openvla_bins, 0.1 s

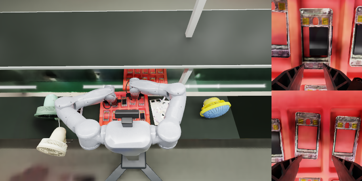R -6 79 1322, 2 46 89, 100 -4 0, 45. L -184 136 1334, 2 47 88, 100 -6 1, 29. Camera 1275, -1 -47 -88

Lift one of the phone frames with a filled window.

128 128 128 128 128 128 138 129 129 130 128 128 128 86
